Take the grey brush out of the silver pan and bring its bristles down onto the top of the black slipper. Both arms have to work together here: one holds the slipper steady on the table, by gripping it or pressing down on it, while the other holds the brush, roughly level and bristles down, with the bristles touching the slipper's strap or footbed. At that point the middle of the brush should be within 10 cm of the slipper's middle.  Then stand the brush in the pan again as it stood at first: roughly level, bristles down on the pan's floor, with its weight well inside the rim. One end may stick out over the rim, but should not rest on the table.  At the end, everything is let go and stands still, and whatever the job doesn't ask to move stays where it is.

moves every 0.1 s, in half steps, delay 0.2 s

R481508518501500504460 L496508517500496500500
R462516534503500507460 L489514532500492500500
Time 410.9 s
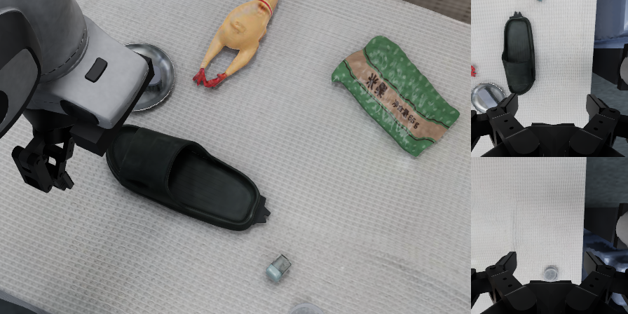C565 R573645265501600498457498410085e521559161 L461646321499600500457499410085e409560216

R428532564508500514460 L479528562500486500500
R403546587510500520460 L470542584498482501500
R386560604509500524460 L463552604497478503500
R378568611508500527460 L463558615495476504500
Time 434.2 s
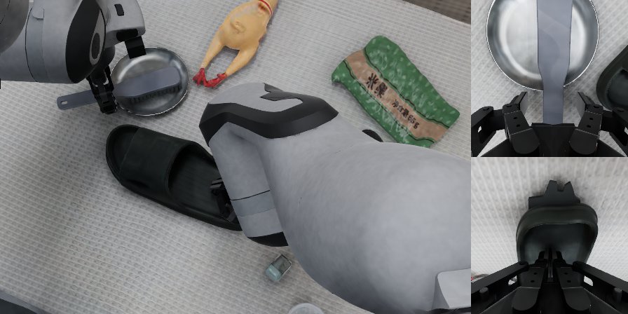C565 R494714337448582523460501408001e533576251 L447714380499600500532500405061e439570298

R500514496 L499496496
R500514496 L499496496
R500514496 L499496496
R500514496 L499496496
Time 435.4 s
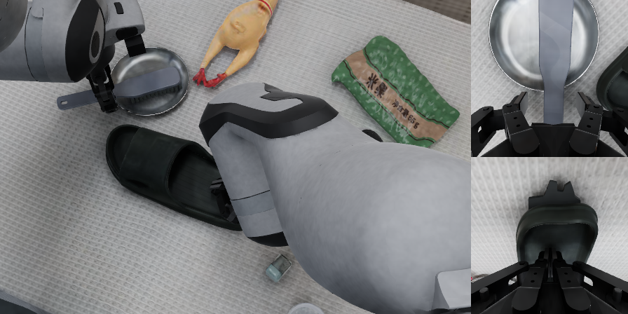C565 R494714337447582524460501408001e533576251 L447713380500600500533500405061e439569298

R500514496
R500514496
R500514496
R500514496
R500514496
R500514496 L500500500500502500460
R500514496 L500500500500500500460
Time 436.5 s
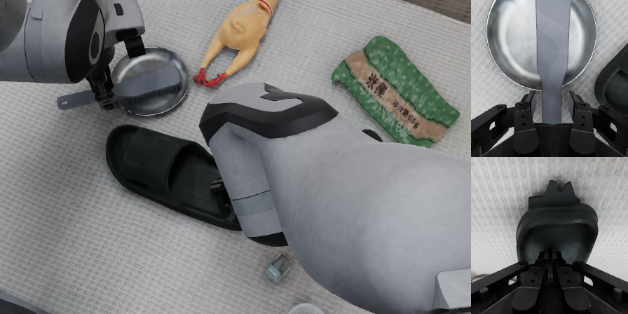C565 R494714337447582524460501408001e533576251 L447713380500600500532500405036e439569298

R500514496 L500502500500500500475
R500514496 L500502500500500500475
R500514496 L500498500500500500475
R500514496 L500496500
R500514496 L500492500
R500514496 L500488500
R500514496 L493488505498504501490
R500514496 L489490511498510501490
R500514496 L481492518498516501490
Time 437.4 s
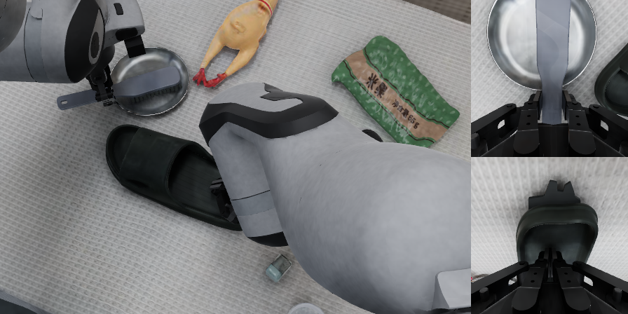C565 R494714337447582524460501408001e533576251 L447713380500600501532500405025e439569298

R500514496 L474494527498522501490
R500514496 L472494534498524501490
R500514496 L472496539498526501490
R500514496 L473500540498528501490
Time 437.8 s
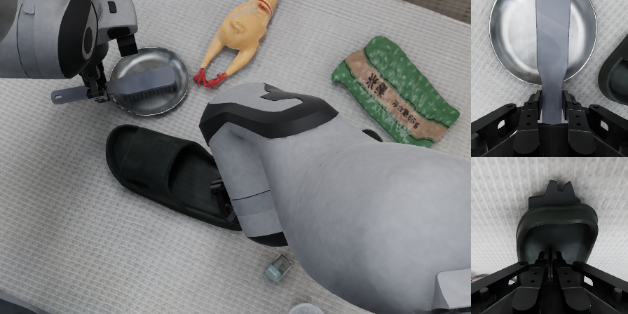C565 R494714337447582524460501408001e533576251 L444712381500600501524501403025e437569298

R500514494 L473504542499528503490
R500514496 L474510544497530503490
R500514494 L474512544497530503490
R500514496 L476514543497528503490
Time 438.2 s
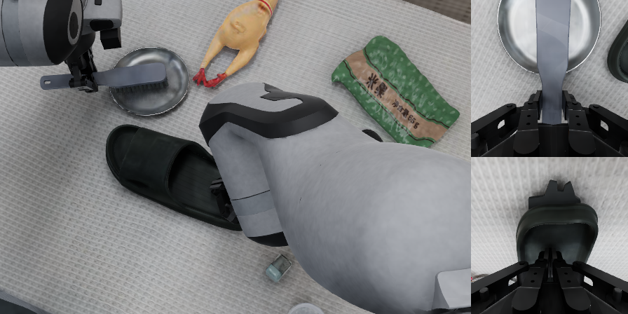C565 R494714337448582524460501408001e533576251 L440710385502600501512501401025e435569299

R500514496 L476514543497526503490
R500514496 L478514538498522505490
R500514494 L481514535498520505490
R500514496 L487514528497514503490
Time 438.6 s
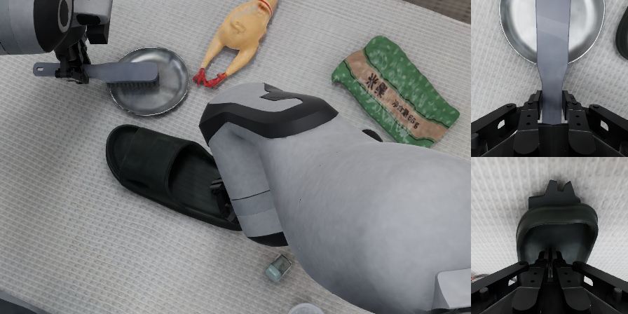C565 R494714337448582524460501408001e533576251 L436710389502600501499501400025e433571301

R500514496 L490514525497512503490
R500514496 L493514520497508503490
R500514494 L496514517497506503490
R500514494 L497514514497504503490
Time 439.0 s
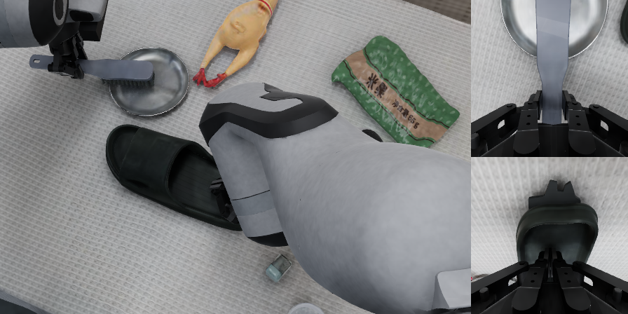C565 R494714337448582524460501408001e533576251 L434710392502600501492501400025e432572302

R500514494 L497514514
R500514494 L497512514
R500514494 L497512514
R500514494 L497512510
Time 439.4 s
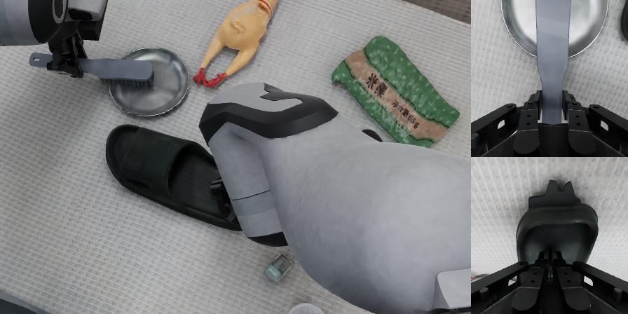C565 R494714338448582524460501408001e533576251 L434710392501600501490501400025e432572303

R500514494 L500512504
R500514494 L501508502
R500514494 L502506499
R500514494 L502506499
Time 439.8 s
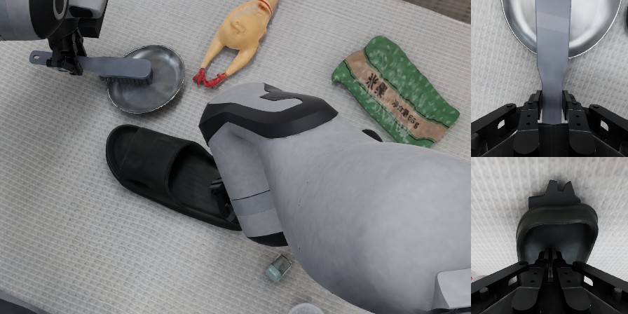C565 R494714338448582524460501408001e533576251 L434711394500600500489500401025e432573304

R500514494 L501504497
R500514494 L501504497
R500514494 L503502497
R500514494 L501498497
R500514494 L501494497
R500514494 L501490497
R500514494 L503486497
R500514494 L503482497
R500514494 L501478497
R500514494 L500474496
R500514494 L500464496
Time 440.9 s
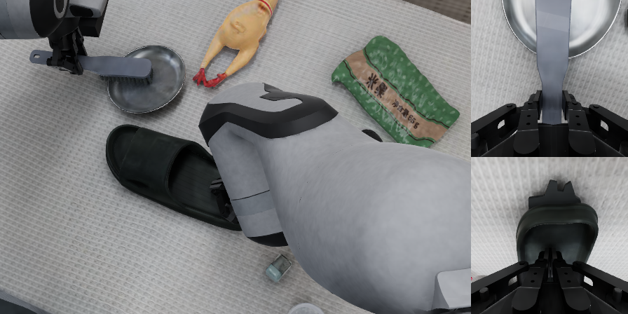C565 R494714338448582524460501408001e533576251 L434711394500600500489500401025e432573304

R500514494 L502454493
R500514494 L502434489
R500514494 L503416486
R500514494 L507398478
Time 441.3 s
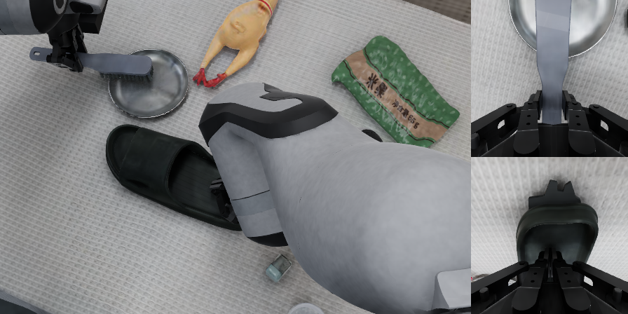C565 R494714338448582524460501408001e533576251 L434709395500600499488499401025e432573304

R500514494 L511386468
R500514494 L513394461
R500514494 L516408453
R500514494 L513436454
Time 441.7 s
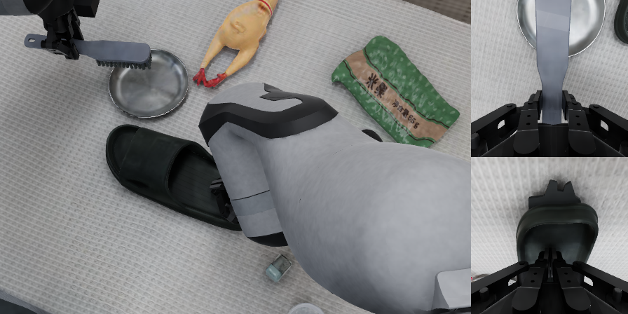C565 R494714338448582524460501408001e533576251 L435699395500600499488499401025e431569299

R500514494 L510460460
R500514494 L506474466
R500514494 L504482471
R500514494 L503482473
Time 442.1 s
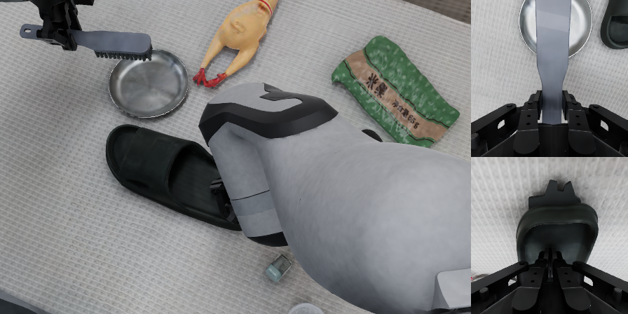C565 R494713338448582524460501408001e533576251 L436692393500600500488500401025e431565294

R500514494 L503480475
R500514494 L503478480
R500514494 L501482485
R500514494 L499488492
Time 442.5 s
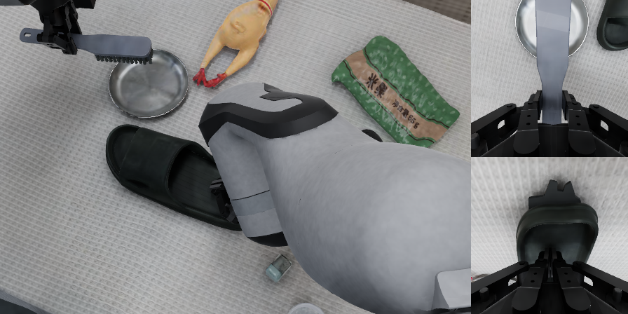C565 R494713338448582524460501408001e533576251 L436691391500600499489499401025e431564293

R500514494 L499496496
R500514494
R500514494 L499506503
R500514494 L500506504
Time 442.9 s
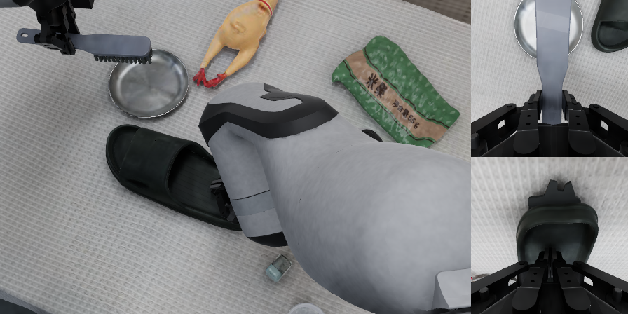C565 R494713338448582524460501408001e533576251 L436689389500600500490500400025e430562290

R500514494 L500506506
R500514494 L500504506
R500514494 L500504506
R500514494 L501504508
R500514494 L501504508
R500514494 L501504508
R500514494 L501504508
R500514494 L501502508
R500514494 L500500506
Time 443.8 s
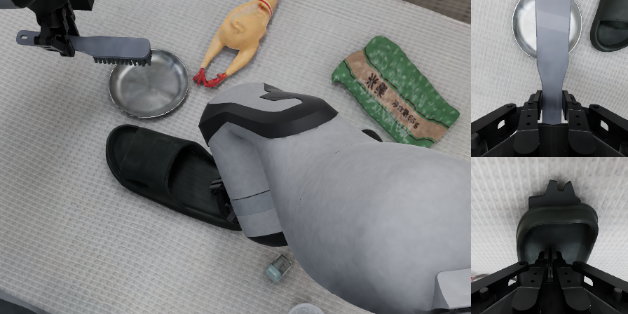C565 R494713338448582524460501408001e533576251 L436689389500600500490500400025e430562290

R500514494 L501500504
R500514494
R500514494
R500514494
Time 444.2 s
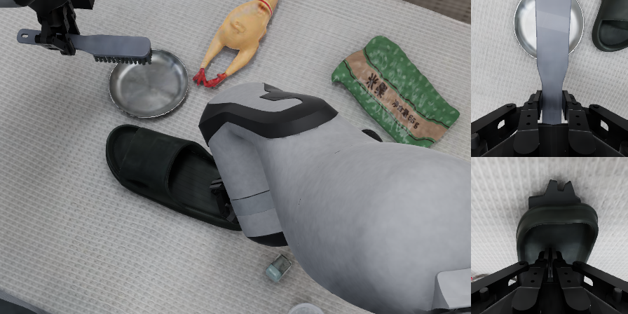C565 R494713338448582524460501408001e533576251 L436689389500600500490500400025e431563290

R500514494
R500514494 L509498479
R500514494 L517494459
R500514494 L532490421500498500490
R500514494 L543484389
R500514494 L556478361502496499490
R500514494 L563472345
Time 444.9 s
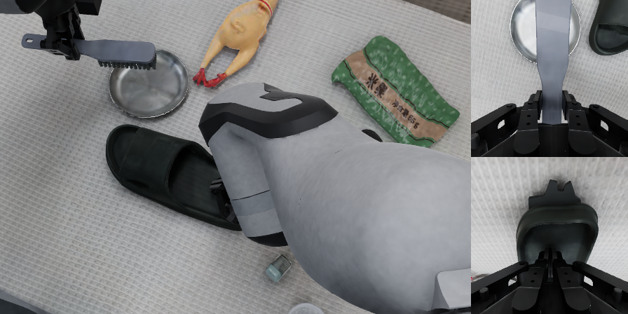C565 R494713338448582524460501408001e533576251 L439690386500600499490499400025e431562288

R500514494 L570472341502494499490
R500514494 L574474341502494499490
R500514494 L572484357
R500514494 L569492373
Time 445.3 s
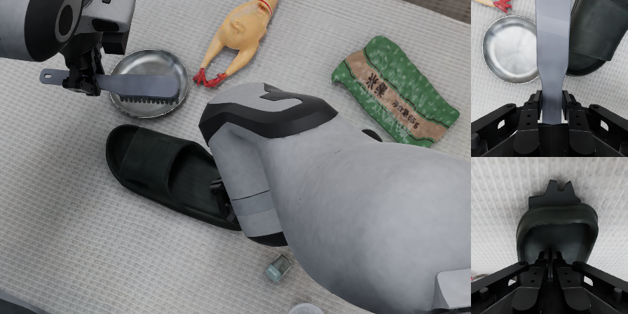C565 R494713338448582524460501408001e533576251 L450689368499600499492499400025e431556277

R500514494 L551506399
R500514494 L536516422
R500514494 L516522447
R500514494 L503524464
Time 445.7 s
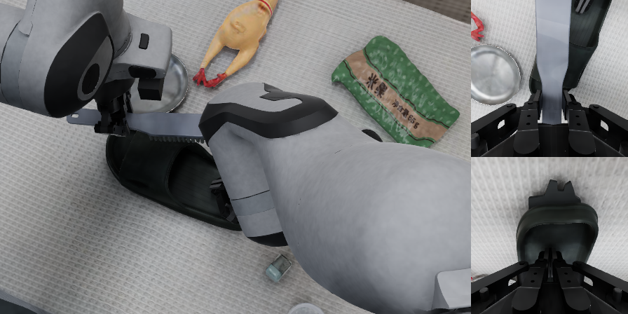C565 R494713338448582524460501408001e533576251 L461689353500600499493499400025e431553267

R500514494 L497520475
R500514494 L495518482
R500514494 L497518486
R500514494 L498518488
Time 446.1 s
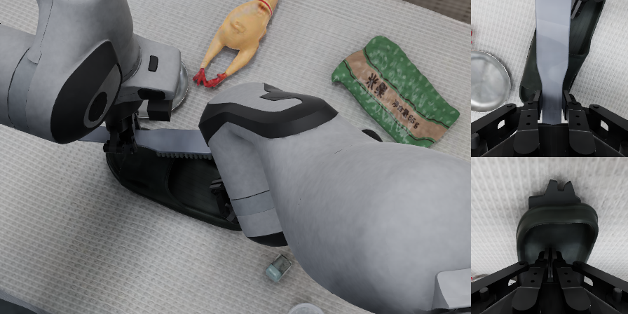C565 R494713338448582524460501408001e533576251 L463692348500600500493500400025e431553266

R500514494 L498516488
R500514494 L498516488
R500514494 L498512488
R500514494 L498508488
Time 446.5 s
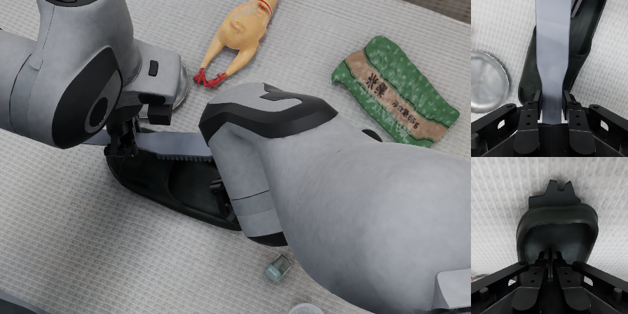C565 R494713338448582524460501408001e533576251 L463694348500600500493500400025e432554267

R500514494 L498506488
R500514494 L498504488
R500514494 L498504490
R500514494 L498504490
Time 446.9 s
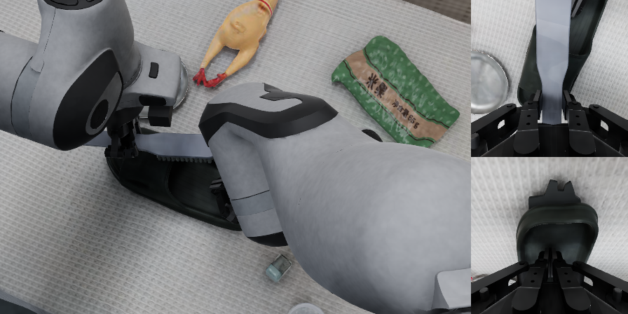C565 R494714338448582524460501408001e533576251 L463695348500600500493500400025e432554268

R500514494 L498502490
R500514494 L498502490
R500514494 L496502491
R500514494 L497502493
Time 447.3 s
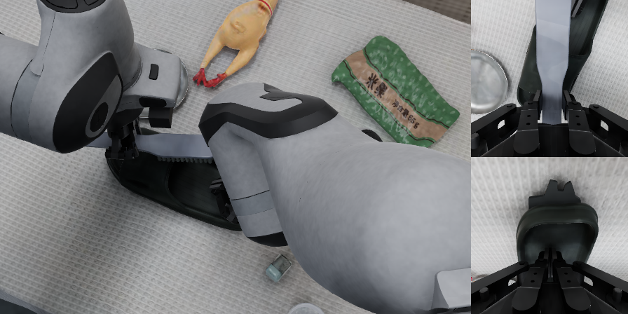C565 R494714338448582524460501408001e533576251 L463695348500600500494500400025e432554268

R500514494 L495502493
R500514494 L496502495
R500514494 L495502498
R500514494 L496502500
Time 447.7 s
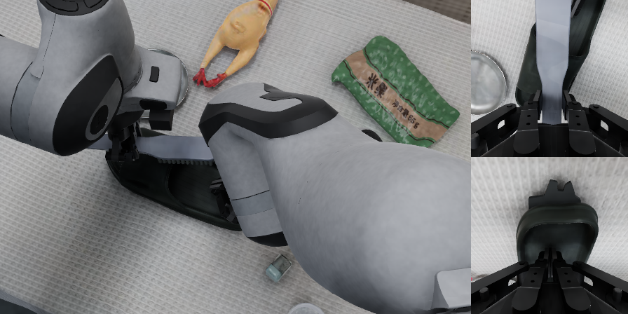C565 R494714338448582524460501408001e533576251 L463695347500600500494500400025e432554268

R500514494 L496502500
R500514494
R502514493
R502514493
R500514494
R502514493
R502512493
R502512493
R502512493 L494486513
R502512493 L488472524
R503498492 L467462560500496500490
R507482491 L450452594500492500490
